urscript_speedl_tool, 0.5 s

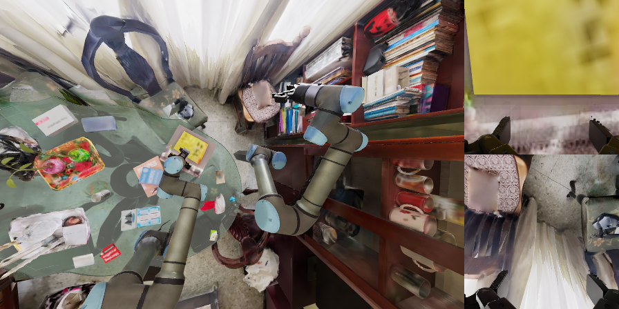R 377 585 281, -24 87 42, -87 0 -49, 87. L -120 945 -71, 0 100 0, 82 0 -57, 87. Camera 996, 23 97 -4, 97 -23 0

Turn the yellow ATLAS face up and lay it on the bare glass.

speedl(in_tool([0.000, 0.000, 0.000, 0.00, 0.00, 0.00]), a=5) # right
rq_move(2) # right
speedl(in_tool([0.008, 0.008, 0.032, 0.00, 0.00, 0.00]), a=5) # left
rq_move(1) # left
